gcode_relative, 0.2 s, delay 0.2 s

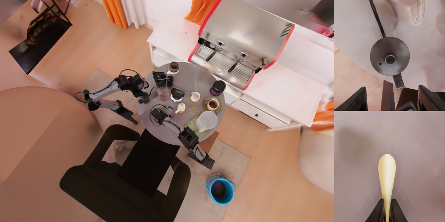R 164 39 15, 43 9 -90, 3 -100 -8, 8. L 187 280 195, 22 -15 -96, -50 -87 2, 50. Camera -78 -115 1263, 22 13 -97, 51 -86 0

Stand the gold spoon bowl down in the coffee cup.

T1 G91 G1 X-5.6 Y-1.0 Z-3.6 A0.0 B-0.1 C0.1 S1.8
